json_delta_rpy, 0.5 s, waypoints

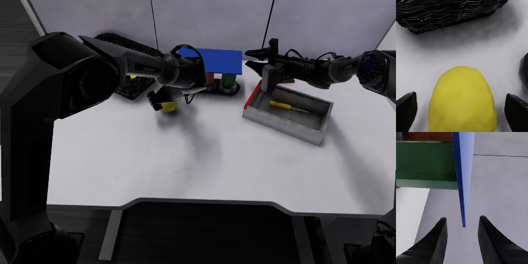R 555 -112 114, 54 83 -14, 7 12 99, 29. L 440 145 47, 48 42 -77, 65 -76 -1, 82. Camera -93 16 536, 63 4 -77, 5 -100 -1

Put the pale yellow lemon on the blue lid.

{"right": {"position": {"x": 0.1, "y": 0.1, "z": 0.0}, "rotation": {"roll": -0.4, "pitch": 0.0, "yaw": 0.4}, "grip": 0.30}, "left": {"position": {"x": 1.6, "y": -0.1, "z": -8.8}, "rotation": {"roll": 0.1, "pitch": -0.2, "yaw": -0.4}}}
